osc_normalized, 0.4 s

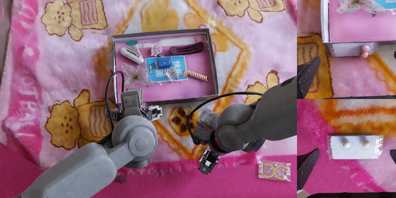R 310 -92 11, -1 0 -100, 86 -51 0, 100. L 428 136 58, 48 6 -87, 12 -99 0, 100. Camera 99 85 1055, 34 1 -94, 3 -100 0

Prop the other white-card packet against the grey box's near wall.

[0.001, 0.003, -0.023, 0.000, 0.000, 0.000, -1.00, -0.035, -0.002, 0.114, 0.002, 0.001, 0.000, -1.00]
